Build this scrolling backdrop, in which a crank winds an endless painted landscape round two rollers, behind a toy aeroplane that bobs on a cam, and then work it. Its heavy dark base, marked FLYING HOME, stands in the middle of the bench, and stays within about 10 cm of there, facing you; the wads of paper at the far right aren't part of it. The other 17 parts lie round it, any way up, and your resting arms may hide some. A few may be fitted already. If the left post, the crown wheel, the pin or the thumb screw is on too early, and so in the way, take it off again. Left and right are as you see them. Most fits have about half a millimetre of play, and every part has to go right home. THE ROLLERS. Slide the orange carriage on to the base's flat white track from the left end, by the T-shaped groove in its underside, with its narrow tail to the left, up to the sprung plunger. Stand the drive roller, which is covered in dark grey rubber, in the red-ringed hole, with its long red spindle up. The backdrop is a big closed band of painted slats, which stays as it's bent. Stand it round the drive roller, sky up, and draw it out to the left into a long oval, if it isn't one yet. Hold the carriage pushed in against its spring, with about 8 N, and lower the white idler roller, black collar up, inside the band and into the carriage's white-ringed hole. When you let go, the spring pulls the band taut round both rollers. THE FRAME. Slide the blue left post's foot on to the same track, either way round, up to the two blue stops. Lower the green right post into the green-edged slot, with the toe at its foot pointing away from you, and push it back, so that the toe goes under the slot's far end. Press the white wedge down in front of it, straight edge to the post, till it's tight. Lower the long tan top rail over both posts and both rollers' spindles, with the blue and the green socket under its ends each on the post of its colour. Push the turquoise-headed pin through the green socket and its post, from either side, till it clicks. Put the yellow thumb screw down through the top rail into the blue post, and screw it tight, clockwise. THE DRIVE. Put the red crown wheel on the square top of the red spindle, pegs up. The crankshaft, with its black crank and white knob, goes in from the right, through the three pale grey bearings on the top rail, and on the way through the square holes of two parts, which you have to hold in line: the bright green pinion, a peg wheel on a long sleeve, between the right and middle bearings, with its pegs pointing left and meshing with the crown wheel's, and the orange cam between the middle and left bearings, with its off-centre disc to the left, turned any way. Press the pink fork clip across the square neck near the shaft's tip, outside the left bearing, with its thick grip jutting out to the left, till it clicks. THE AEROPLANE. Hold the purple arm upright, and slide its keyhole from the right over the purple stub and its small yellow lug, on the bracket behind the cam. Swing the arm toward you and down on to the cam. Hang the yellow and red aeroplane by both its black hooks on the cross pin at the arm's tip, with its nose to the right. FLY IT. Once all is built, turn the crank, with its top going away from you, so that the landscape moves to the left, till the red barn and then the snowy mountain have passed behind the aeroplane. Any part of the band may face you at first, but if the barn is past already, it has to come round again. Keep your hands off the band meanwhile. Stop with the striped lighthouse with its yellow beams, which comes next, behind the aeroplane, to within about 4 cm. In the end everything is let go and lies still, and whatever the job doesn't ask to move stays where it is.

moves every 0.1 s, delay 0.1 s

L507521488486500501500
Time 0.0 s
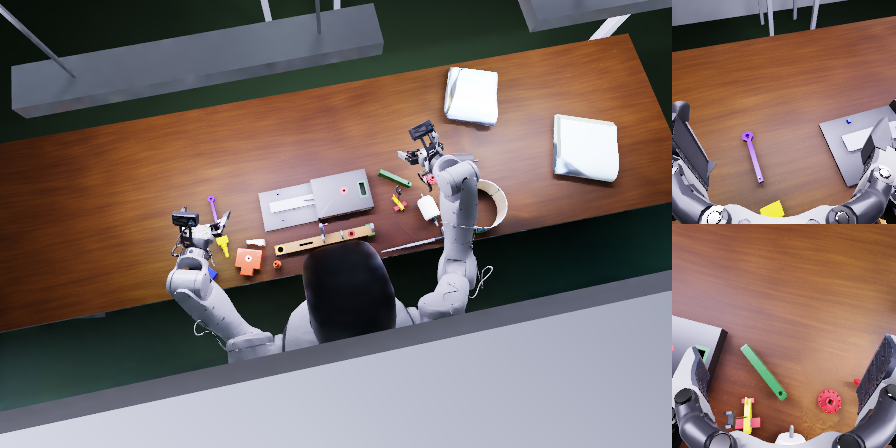C577 R563796388462559572588500547121e596807282 L400788331506524597600499494120e435818219

L514541476473501502500
L518545472469502504495
L518546473469502504495e460486482
L518545473469502504494e438473475
L517549470467503504500
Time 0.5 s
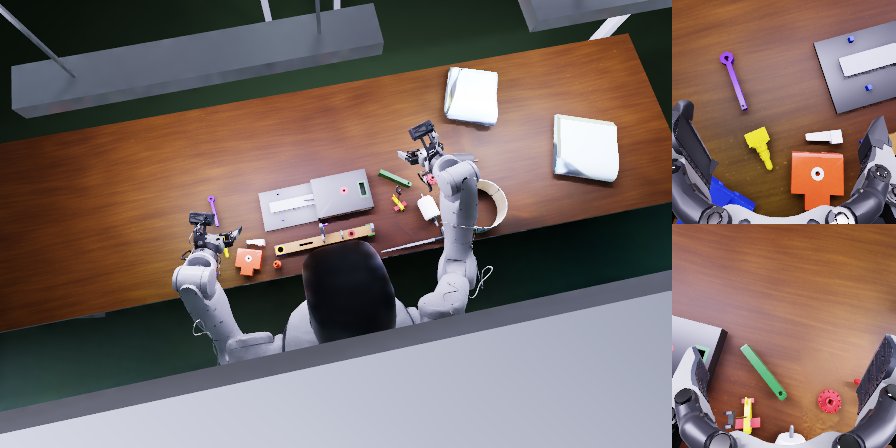C577 R563796388462559572588500547121e596807282 L407809319505567574600498494116e422812214

L517550470467503504500
L515551468466503505500e423428508
L514549469467503505500e439430528
L510546470468503506500
L507537477475502505500
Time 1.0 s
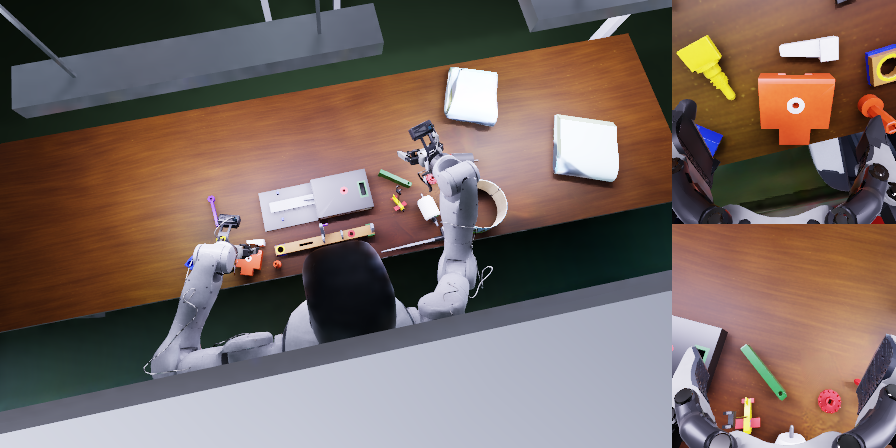C577 R563796388462559572588500547121e596807282 L417834303503597523600498492114e388785215

L506529482480501503500
L502514491489501502500
L498503499497501502500e497491508
hold
hold
